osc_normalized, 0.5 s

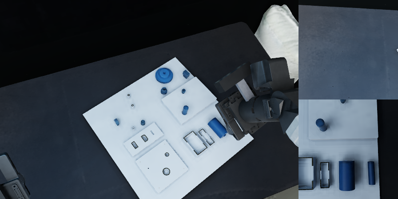R 288 -307 128, 40 6 -91, 24 -97 4, 53. L 330 250 207, 72 0 -69, 1 -100 2, 74. Camera 148 7 755, 42 -18 -89, -37 -93 1

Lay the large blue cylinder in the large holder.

[-0.018, -0.017, -0.091, 0.006, 0.010, -0.003, -0.44, 0.000, 0.000, 0.000, 0.000, 0.000, 0.000, -1.00]
